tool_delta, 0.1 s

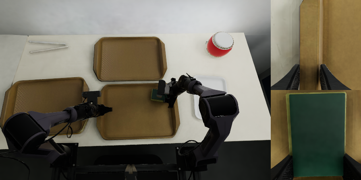R 194 918 320, -23 97 6, 17 -2 99, 56. L -168 904 238, 8 95 30, 99 -10 4, 27. Camera 942, 2 93 36, 100 -2 0

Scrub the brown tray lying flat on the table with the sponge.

R490456503502500500459 L498500501500499500473
